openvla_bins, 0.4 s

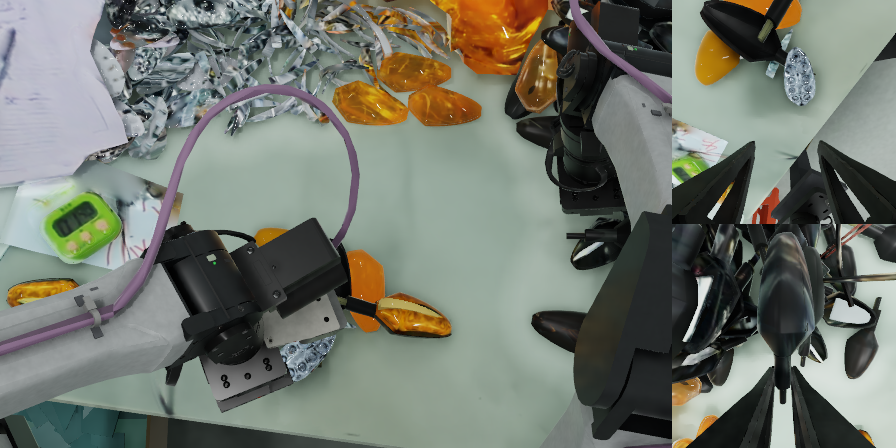R 279 -33 845, 29 35 89, -5 94 -35, 15. L -90 119 755, 0 30 95, 37 89 -27, 64. Camera 839, 9 -35 -93

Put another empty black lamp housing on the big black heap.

130 131 139 127 127 128 0 138 132 128 134 142 104 184
